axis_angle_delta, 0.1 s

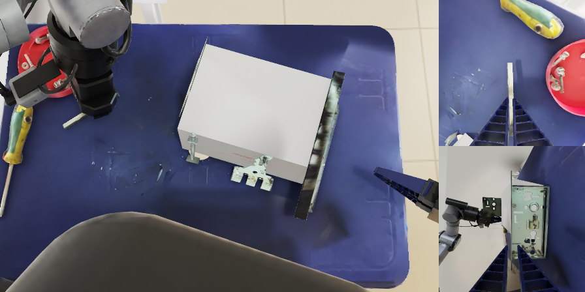R 355 -197 114, 27 93 -25, 3 -26 -96, 17. L 328 265 54, -28 12 -95, 70 70 -11, 8. Camera 137 -16 906, 22 7 -97, 31 -95 0

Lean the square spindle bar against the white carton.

right position: 0.0 0.0 0.0; rotation: -0.59 0.72 0.36 0.1; gripper: 1.8
left position: 0.1 -1.6 0.5; rotation: -0.79 -0.37 -0.49 9.2; gripper: 0.0
